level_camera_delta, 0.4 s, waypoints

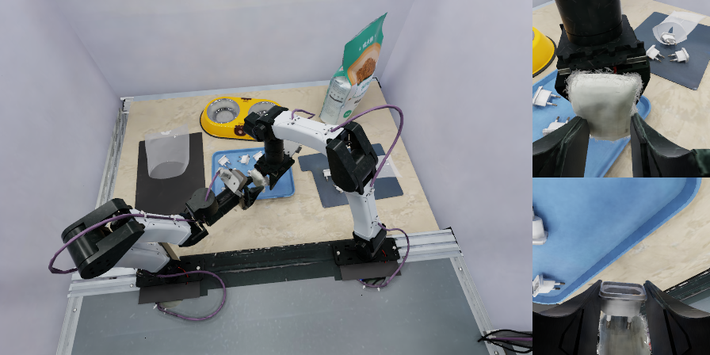R -8 806 433, 3 99 -13, 76 -11 -64, 38. L -42 750 400, 73 2 68, 68 0 -73, 34. Camera 889, -2 87 49, 100 2 0

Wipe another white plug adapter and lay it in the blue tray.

R500441498513500514462 L500500500500500500466
